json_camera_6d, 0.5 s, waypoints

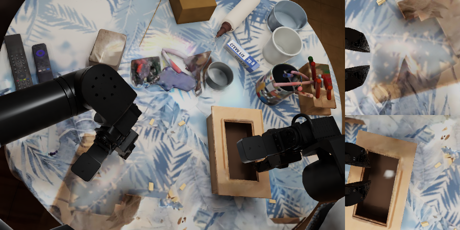R 218 117 805, -21 32 92, -22 -94 28, 25. L -157 97 831, -21 34 92, -81 -59 4, 25. Camera 873, 21 -33 -92
{"right": {"position": [0.218, 0.117, 0.805], "rotation": [-0.954, 0.142, -0.266, -0.217, -0.936, 0.277], "gripper": 0.025}, "left": {"position": [-0.157, 0.097, 0.831], "rotation": [-0.555, 0.730, -0.398, -0.805, -0.592, 0.039], "gripper": 0.025}}

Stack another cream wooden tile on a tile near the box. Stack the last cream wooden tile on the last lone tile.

{"right": {"position": [0.320, 0.214, 0.807], "rotation": [-0.978, -0.059, -0.202, -0.012, -0.942, 0.334], "gripper": 0.027}, "left": {"position": [-0.171, 0.007, 0.858], "rotation": [-0.782, 0.509, -0.360, -0.588, -0.795, 0.151], "gripper": 0.027}}
